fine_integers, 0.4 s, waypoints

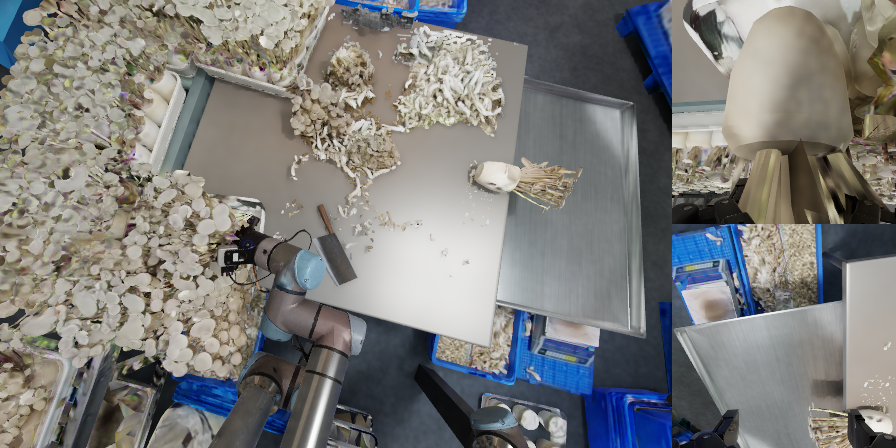R 370 -358 428, 49 -1 -87, 0 100 -1, 87. L 316 701 298, -1 90 -43, -100 -1 0, 69. Camera 334 371 1026, 16 8 -98, 38 -92 -1
37016,-35818,42811,-31,26283,-153,8709,31640,70089,29761,-15319,15257,9702,6905

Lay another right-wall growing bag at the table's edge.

37018,-35819,42811,-31,26283,-152,8709,44792,64105,31320,-12119,19404,9633,2942
